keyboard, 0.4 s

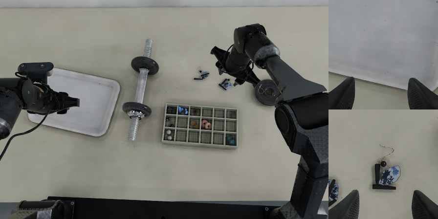R 197 792 415, -1 100 5, 74 4 -67, 50. L -301 707 287, -1 96 27, 100 1 -2, 50. Camera 855, -1 93 36, 100 1 0

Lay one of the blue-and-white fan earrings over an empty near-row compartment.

R> r1 w1
